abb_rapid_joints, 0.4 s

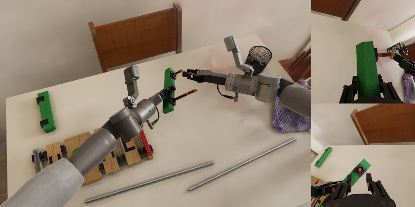R joints 68 65 -98 -78 106 2 28, 579 -260 165, 71 65 -29, 47 -73 -50, 29. L joints -61 10 83 -67 -118 5 17, 567 -181 115, 56 -71 -44, -28 -65 71, 40. Camera 121 20 811, 50 -18 -85, -33 -94 0
T_ROB_R: MoveAbsJ [68.4,64.9,-97.9,-78.0,106.2,1.6,28.0], vmax, fine, tool0;
T_ROB_R: g_MoveTo 29.3;
T_ROB_L: MoveAbsJ [-61.0,9.8,82.6,-66.8,-117.7,5.4,16.5], vmax, fine, tool0;
T_ROB_L: g_MoveTo 40.0;

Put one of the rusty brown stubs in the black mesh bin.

T_ROB_R: MoveAbsJ [68.0,62.9,-97.7,-76.7,106.6,1.0,27.0], vmax, fine, tool0;
T_ROB_R: g_MoveTo 27.6;
T_ROB_L: g_MoveTo 0.0;
